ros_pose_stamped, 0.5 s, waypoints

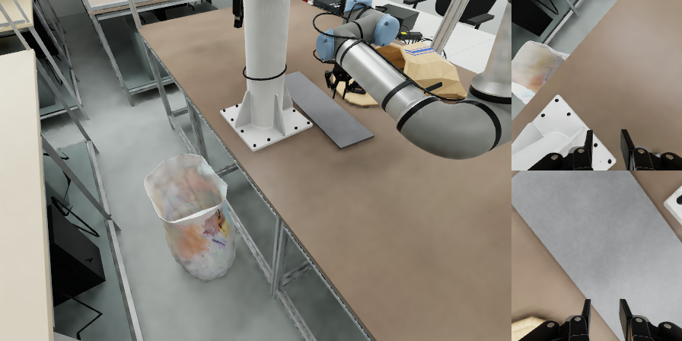R 252 -99 68, -3 -4 -100, -71 71 -1, 33. L 20 257 266, -29 -6 -96, 70 67 -25, 33. Camera -474 -682 634, 34 57 -75, 85 -52 -2
right_pose: {position: {x: 0.2523, y: -0.0994, z: 0.0679}, orientation: {x: 0.383, y: -0.923, z: 0.014, w: 0.021}}
right_gripper: {position: 0.0333}
left_pose: {position: {x: 0.0195, y: 0.2565, z: 0.2661}, orientation: {x: -0.395, y: -0.907, z: 0.087, w: 0.119}}
left_gripper: {position: 0.0326}

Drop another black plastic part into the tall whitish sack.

right_pose: {position: {x: 0.4397, y: -0.0700, z: 0.0928}, orientation: {x: 0.300, y: -0.954, z: 0.000, w: 0.000}}
right_gripper: {position: 0.0328}
left_pose: {position: {x: 0.0197, y: 0.2567, z: 0.2662}, orientation: {x: -0.395, y: -0.907, z: 0.087, w: 0.120}}
